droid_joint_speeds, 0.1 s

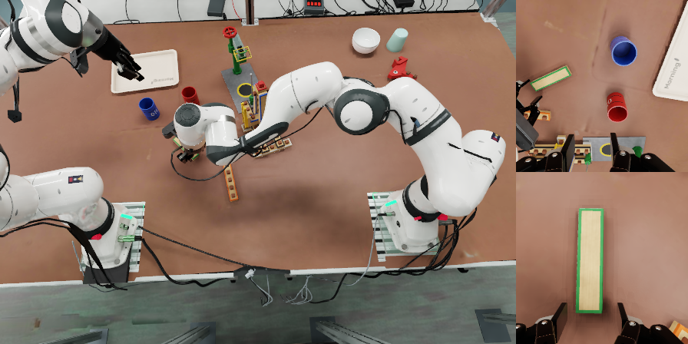R joints 48 67 40 -67 -54 127 54, 257 235 29, 17 15 -97, 67 -74 0, 58. L joints 11 -25 -20 -143 -33 123 -99, 423 369 301, 10 -32 -94, 95 31 -1, 43. Camera -257 11 1030, 39 -1 -92, -5 -100 -1

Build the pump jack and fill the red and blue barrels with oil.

[0.02, 0.04, -0.02, 0.04, -0.01, 0.01, 0.00, 0.36, 0.00, 0.00, 0.00, 0.00, 0.00, 0.00, 0.00, 0.52]
